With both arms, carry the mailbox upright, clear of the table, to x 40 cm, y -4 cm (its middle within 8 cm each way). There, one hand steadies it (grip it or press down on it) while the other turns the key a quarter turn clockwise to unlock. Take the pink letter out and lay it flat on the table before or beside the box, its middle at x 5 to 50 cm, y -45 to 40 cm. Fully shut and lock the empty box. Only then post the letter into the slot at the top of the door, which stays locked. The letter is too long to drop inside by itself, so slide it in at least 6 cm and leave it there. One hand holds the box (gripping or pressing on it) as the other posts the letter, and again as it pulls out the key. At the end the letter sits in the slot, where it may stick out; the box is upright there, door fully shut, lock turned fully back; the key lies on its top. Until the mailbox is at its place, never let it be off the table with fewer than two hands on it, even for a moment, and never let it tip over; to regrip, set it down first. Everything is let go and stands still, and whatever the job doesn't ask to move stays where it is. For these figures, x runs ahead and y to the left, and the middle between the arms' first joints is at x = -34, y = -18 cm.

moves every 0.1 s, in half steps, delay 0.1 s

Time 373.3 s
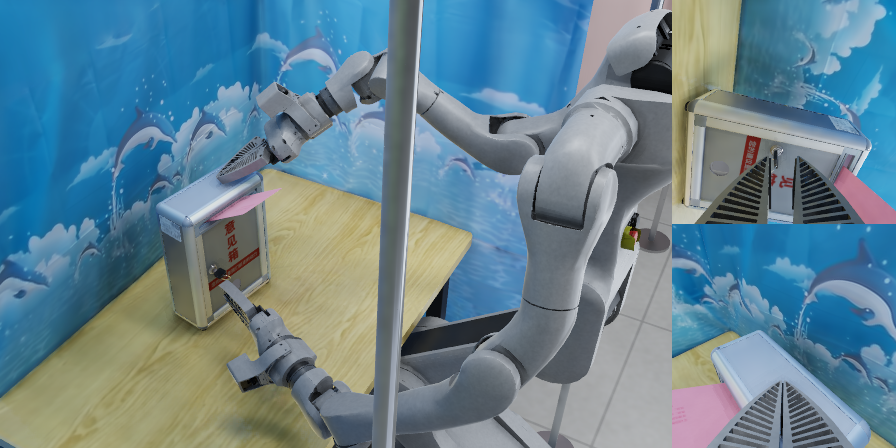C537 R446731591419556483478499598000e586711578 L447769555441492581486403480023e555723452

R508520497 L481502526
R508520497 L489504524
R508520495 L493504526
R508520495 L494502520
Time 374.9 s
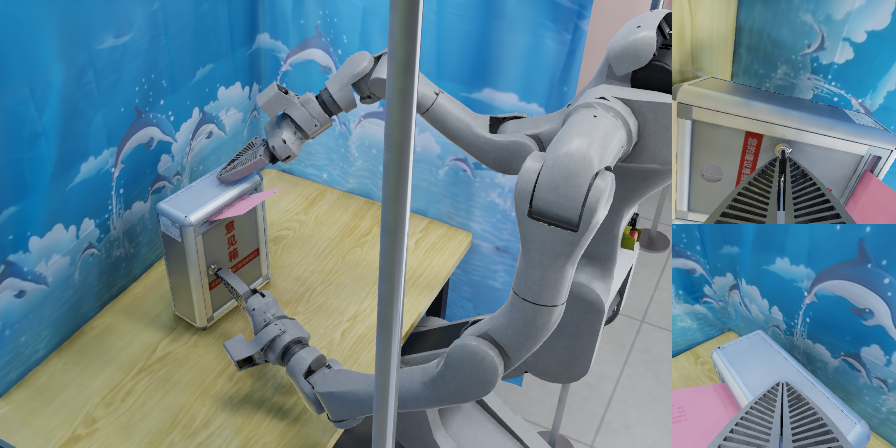C537 R446731591419556483478499598000e586711578 L446770566441492581486403480004e552725459

R508520495
R508520495
R508520495
R508520495
R508520495
R508520495
R508520495
R508520495
R508520495 L506500494
R508520495 L514500489
R508520495 L519500485
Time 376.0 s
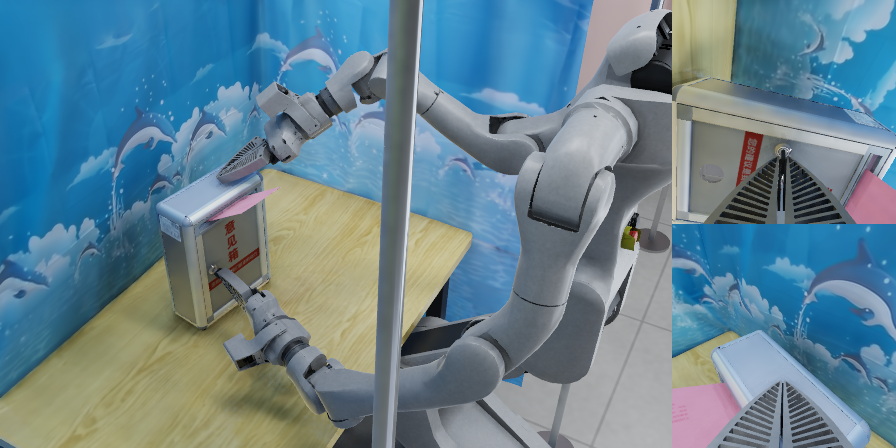C537 R446731591419556483478499598000e586711578 L446770566441493581486403481004e553725458

R508520495 L521500484
R508520497 L524500482
R508520497 L528502480
R510520496 L532502475
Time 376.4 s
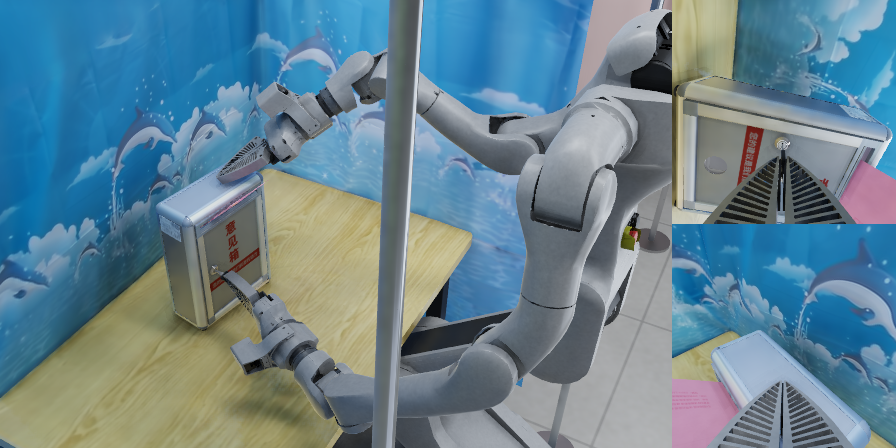C537 R446731591419556483478499598000e586711578 L450770563441492580487403481004e557725456

R510520496 L538506474
R507520496 L527508483
R507520496 L515508493
R510520496 L506504498
